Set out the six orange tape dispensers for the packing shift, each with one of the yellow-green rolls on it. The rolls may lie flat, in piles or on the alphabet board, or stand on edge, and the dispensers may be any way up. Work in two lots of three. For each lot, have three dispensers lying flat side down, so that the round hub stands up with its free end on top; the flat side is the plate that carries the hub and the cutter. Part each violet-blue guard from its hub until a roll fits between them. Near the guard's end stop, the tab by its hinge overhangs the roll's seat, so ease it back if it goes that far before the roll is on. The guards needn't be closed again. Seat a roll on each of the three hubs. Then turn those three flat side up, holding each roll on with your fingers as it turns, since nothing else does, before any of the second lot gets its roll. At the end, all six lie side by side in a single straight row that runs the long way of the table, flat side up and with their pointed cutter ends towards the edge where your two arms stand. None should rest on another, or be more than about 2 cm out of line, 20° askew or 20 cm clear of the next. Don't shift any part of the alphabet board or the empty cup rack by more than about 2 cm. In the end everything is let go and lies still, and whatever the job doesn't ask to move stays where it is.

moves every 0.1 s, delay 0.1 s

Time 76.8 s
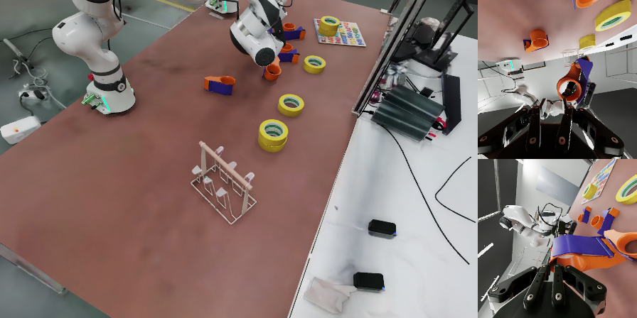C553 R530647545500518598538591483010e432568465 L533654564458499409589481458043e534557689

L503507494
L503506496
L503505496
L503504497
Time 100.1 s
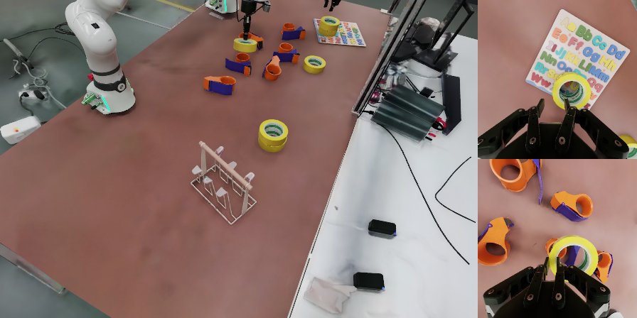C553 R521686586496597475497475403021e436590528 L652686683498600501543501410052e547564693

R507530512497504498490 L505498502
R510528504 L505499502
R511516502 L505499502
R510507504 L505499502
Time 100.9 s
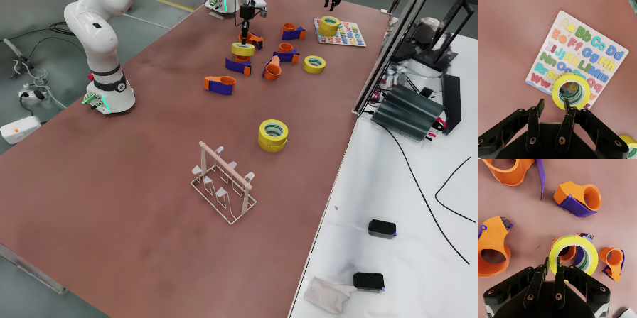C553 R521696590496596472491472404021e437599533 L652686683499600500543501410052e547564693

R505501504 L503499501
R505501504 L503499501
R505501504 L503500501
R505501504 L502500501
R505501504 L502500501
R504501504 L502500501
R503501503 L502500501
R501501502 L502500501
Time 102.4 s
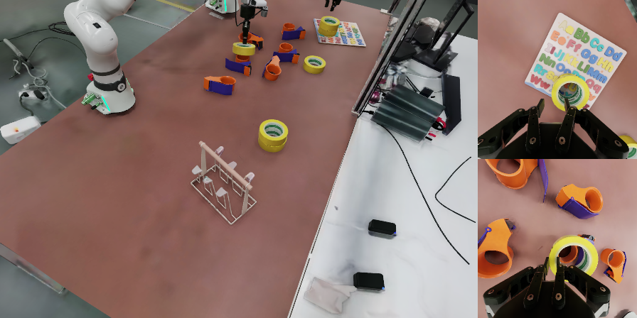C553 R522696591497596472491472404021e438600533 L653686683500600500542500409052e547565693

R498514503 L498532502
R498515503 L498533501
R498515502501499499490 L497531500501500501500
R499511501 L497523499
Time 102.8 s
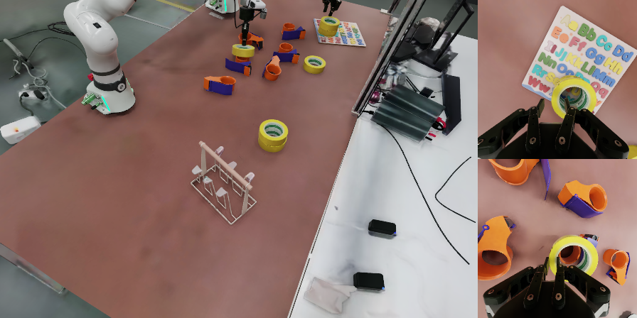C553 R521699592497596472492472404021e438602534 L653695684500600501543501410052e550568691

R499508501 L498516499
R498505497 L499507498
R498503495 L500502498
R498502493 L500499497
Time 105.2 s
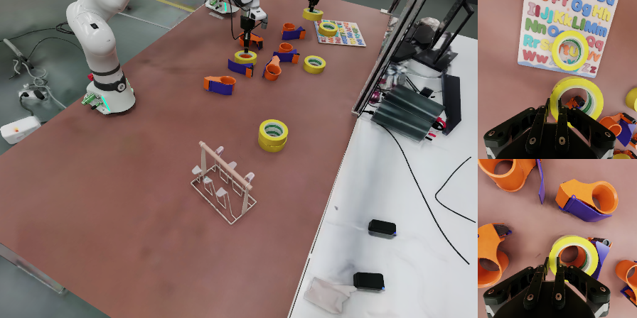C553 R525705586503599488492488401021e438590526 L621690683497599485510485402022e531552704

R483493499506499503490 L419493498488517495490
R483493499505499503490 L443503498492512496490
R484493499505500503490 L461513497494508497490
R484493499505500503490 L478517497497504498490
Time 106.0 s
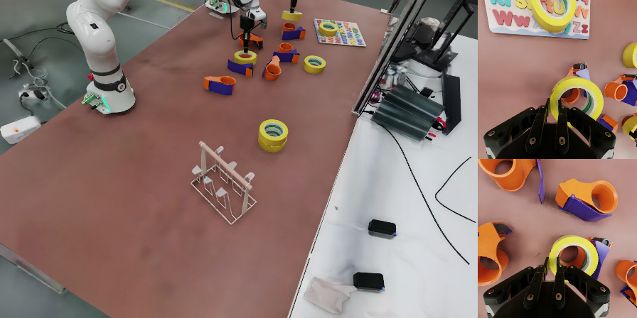C553 R524704586503599489492489401021e438589525 L596696683497596473490473404022e519546710

R485495497504500503490 L499499496
R485498496503500503490 L499498496
R485500496503500503490 L499498496
R486500496502500503490 L499498496
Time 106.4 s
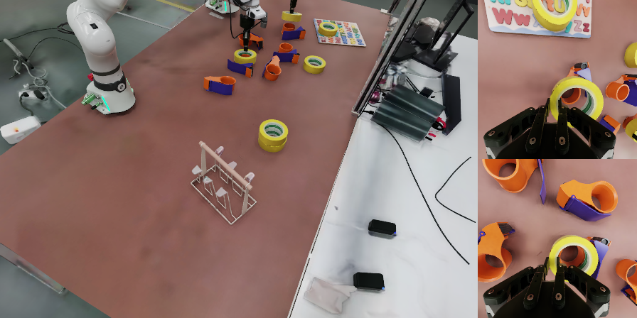C553 R524703587503600491492491401021e437588525 L596696683497596473490473404022e520547710

R486500496502500503490 L499498496
R486500496502500503490 L499498496
R487500496502500503490 L499498496
R486500496502500503490 L499498496
R486500496502500503490 L499498497
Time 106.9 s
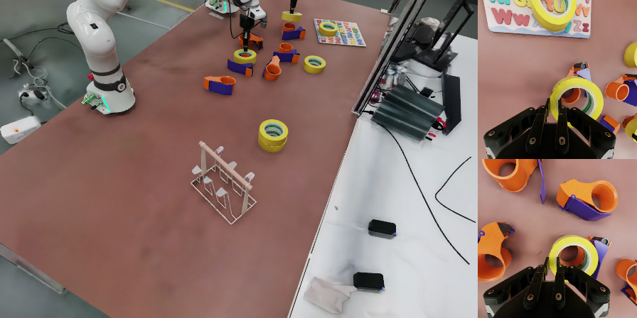C553 R524703587503600491492491401021e437588525 L596696682497596473490473404022e520547710

R486500496502500503490 L499498498
R487500496502500503490
R487500496502500503490
R488500496502500503490
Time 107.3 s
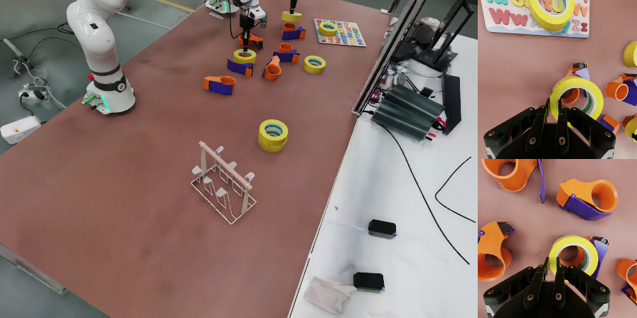C553 R524703587503600491492491401021e437587525 L596696682497596473490473404022e520547709

R489500497502499503490
R489501496502499503490
R489502496502500503490
R490502496502500503490
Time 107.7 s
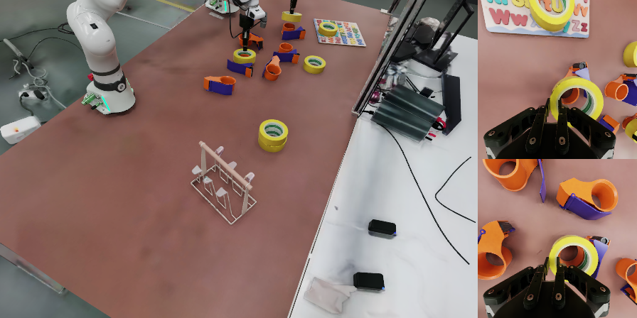C553 R523702587502600491492491401021e437587524 L596696682497596473490473404022e520547709

R490502496
R490501497
R490501497 L498500501
R490501497 L498500501
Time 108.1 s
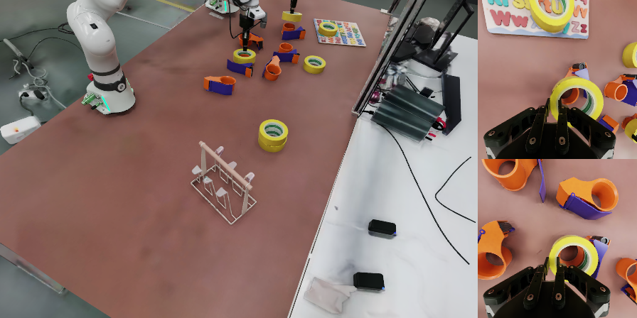C553 R523703587502600491492492401021e437587524 L597696682497596473490473404022e519546710

R490502497 L498501501
R490502497 L497501500
R491501496 L497501500
R493501497 L497501500
R493501497 L498501500
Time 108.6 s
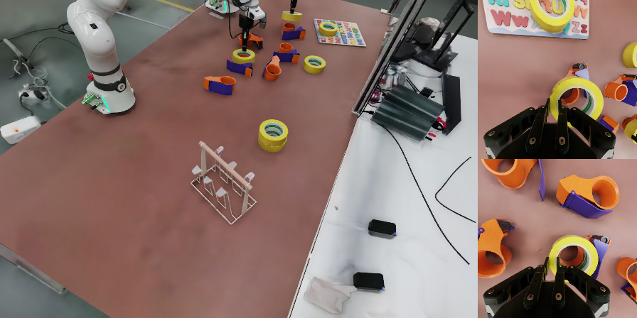C553 R522703587501600492492492401021e437586524 L597696682497596473490473404022e519546710

R494501497 L498500500
R494501497
R496501498501500501519 L498505500
R498501499501500501519 L498510501
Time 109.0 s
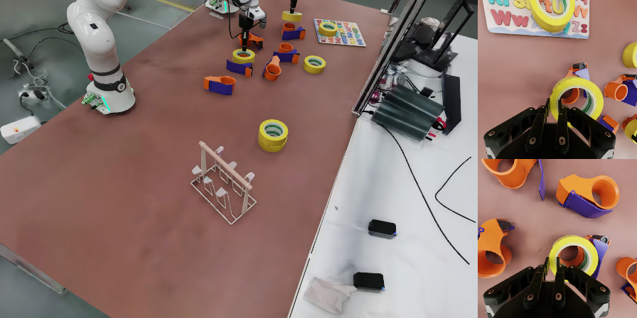C553 R522703587501600492492492401021e437586524 L596696682497596473490473404022e519546710

R498501499501500501519 L498516501500501499490
R497501499501500501510 L499522502
R497496499 L499525503502503499490
R496490499 L500527502503503500490
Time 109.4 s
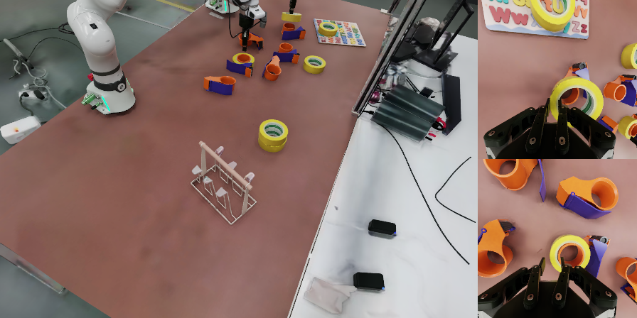C553 R522702587502600492492493401040e436586524 L596697682499596471491471405022e520547709

R497476496 L501525502503503500490
R496463493 L503521501502503500490
R499465478500503503500 L504516498502503500490
R502471465500506503500 L505512496
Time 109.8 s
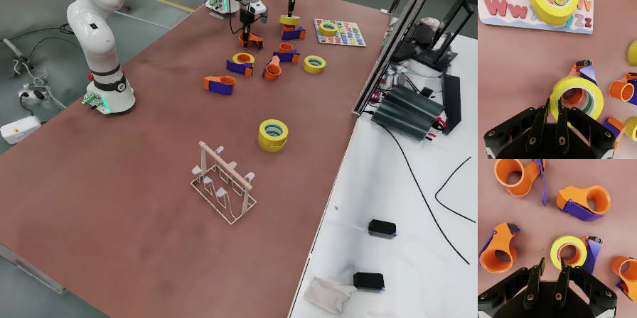C553 R524694587503600493491493401040e435583522 L594702682498596471489471405021e523548707

R507485443501509502500 L506510493
R510496426501512502500 L506509492
R512502413501514502500 L505510492
R514503409502515501500 L505510492
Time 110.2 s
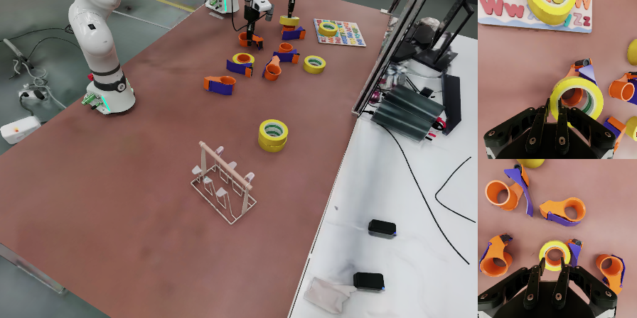C553 R529687571502600493482494402040e434577515 L594702681498596471488471405021e524548706

R514501410502515500500 L504511492
R513500413502515500500 L504511491
R513499415502516500500 L505511492504500501490
R513499417503516500500 L505511493506500500490
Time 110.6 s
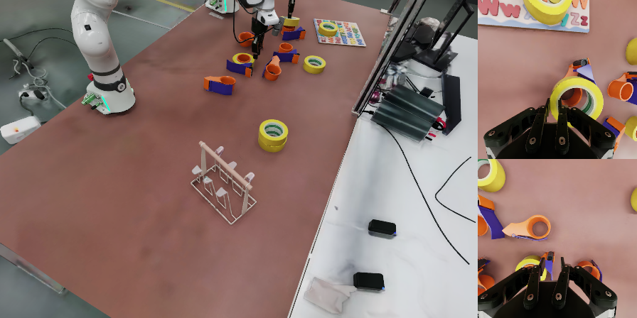C553 R536686543501600494466495406040e434572505 L594702679499596471487471405021e524548706

R514500417503515500505 L505511493508500500490
R515500417503515500505 L504511494509500501490
R517500418502515500507 L503511496510500501490
R518500418502515500500 L503511497510500501490
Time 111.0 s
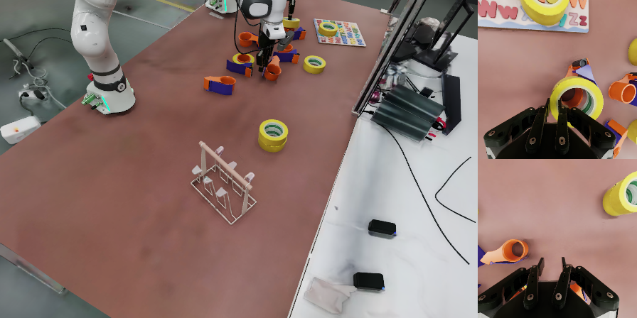C553 R542685516501600496451497413045e435569497 L594703677500597475488476404021e524548704

R519500420502515500500 L503510500510501501490
R522499420503515500500 L503510501510501501490
R525499420503515500500 L503509503510500500490
R527501420502515501500 L504508503509500500490
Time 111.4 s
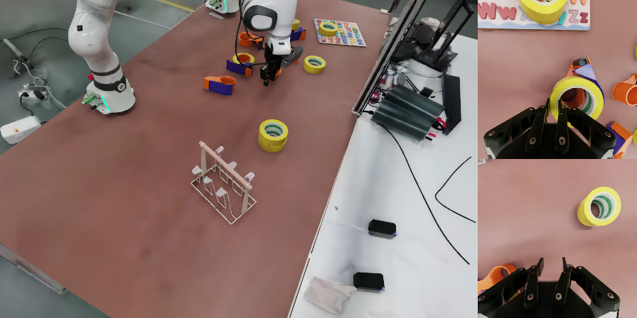C553 R547683489501600498437499422047e436570489 L594703676499598482487482402021e523549703

R530504419502515501505 L503508503509500500490
R532508420502515502505 L503508504510501500490
R532510428502514502505 L503508504508501500490
R530511435502512502500 L503508504506500500490
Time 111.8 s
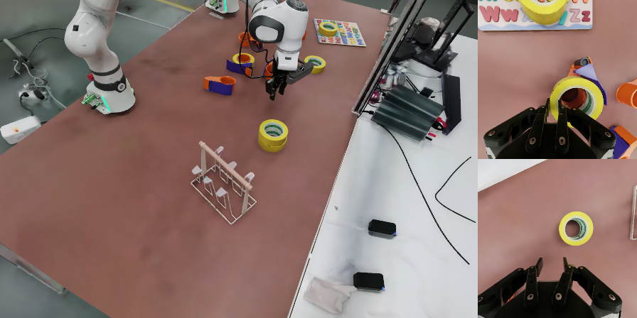C553 R553679463502600499425501434052e440573480 L594703675500599488487488402021e523549702

R526519455501508502500 L503508504505500500490
R521526471501505502500 L504508505504500500490
R515530488 L504508505504501500490
R511531497 L504508505504501500490
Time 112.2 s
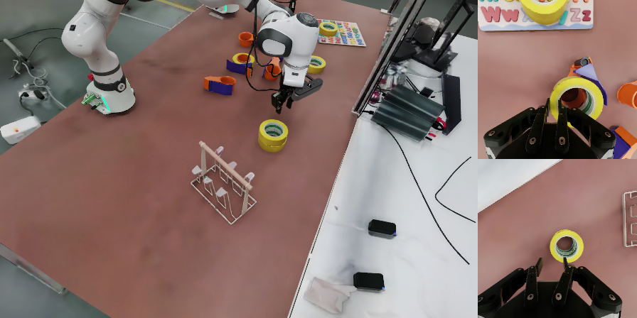C553 R558682447502600501419502442052e445580474 L594703675500599489488489401021e523549702

R509524501 L504508505504501500490
R508517501 L504508505504501500490
R509511501 L504508505504501500490
R508509501 L504508505504501500490
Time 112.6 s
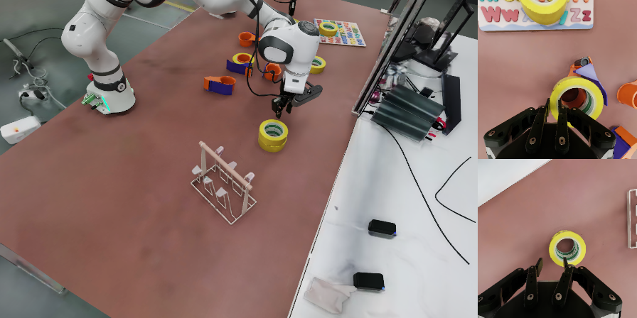C553 R558686447500600501419501442052e447583474 L594703675500599489488489401021e523549702

R508509501 L503507504504500500490
R507510501 L503506502
R506510501 L502506502
R506511501 L502506503
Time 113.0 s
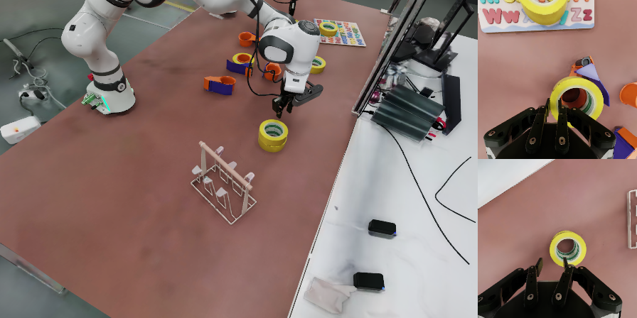C553 R558686447501600501419501442052e447583474 L595703676500600491487491401022e523549702

R506511501 L502506503
R506511501 L502506503
R506511501 L502506503
R506511501 L502506503
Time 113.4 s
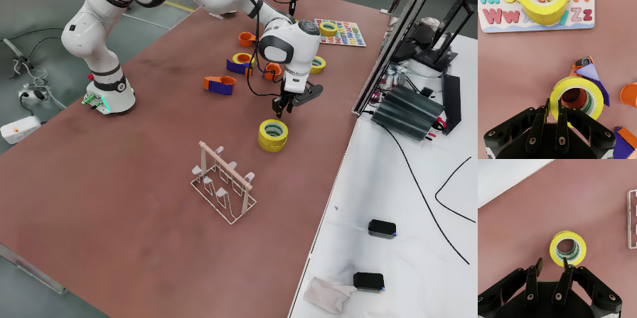C553 R559686447501600501419501442052e448583474 L595703676500600492487492401022e523549701

R506510500 L502504500
R505507499 L502500498
R503504499 L501496497
L500494497
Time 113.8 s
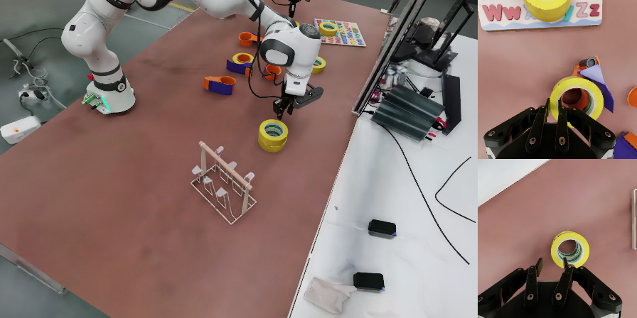C553 R560689447500600501419501442052e449586474 L595706677499600494488494401022e526550699

L500494497
R499498499 L500494497
R499498499 L499494497
R498499499 L499494497
R498499499 L499494497
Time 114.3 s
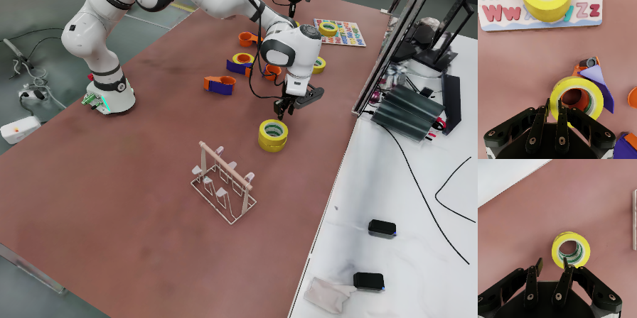C553 R560689447501600501419501442052e449586474 L595706677500600494488494401022e526550699

L499494497
L499494497
L499494497
L499494497
L499494497
L498494497
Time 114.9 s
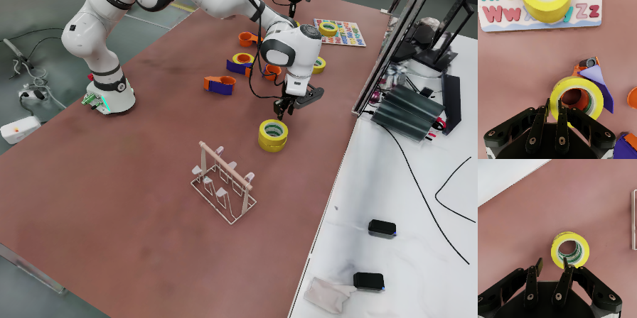C553 R560689447500600501419501442052e449586474 L596706677500600494488494401022e526550699

L498495498
L497496499
L497497499
L496497499
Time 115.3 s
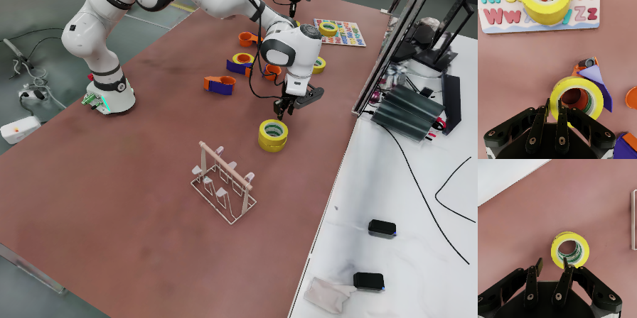C553 R560689447500600501419500442052e449586474 L596705676500600494488494401022e525550700

L496497499
R500508500 L497497500499500500519
R501516499 L499497500499500500519
R501524499 L499497500499500500519
R503531498 L498498500499500501511
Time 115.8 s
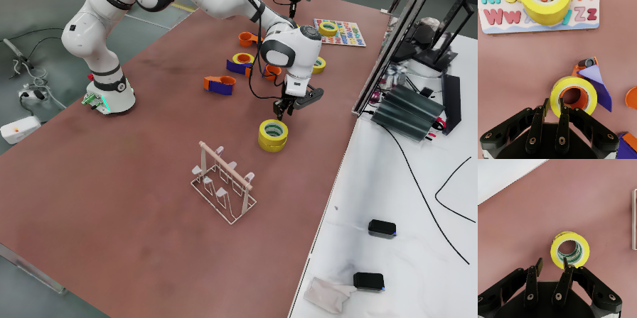C553 R560690447499600501419500442052e450587474 L596705676500600493487493401035e525550700

R505532497 L497493501
R506531497 L496487502
R506524497 L495472500
R506517497 L492459498498499502500
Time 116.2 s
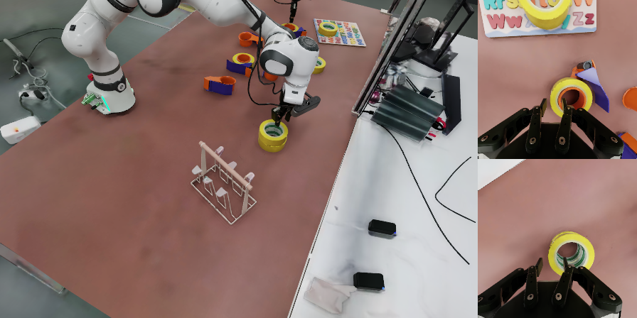C553 R559699447498600501419499442052e452590474 L597703676501600493487494401041e524549701

R507509498 L486456484493497505500
R507504498 L480458473489495507500
R506502498 L472467454483491511500
R506502498 L466474437478487514500
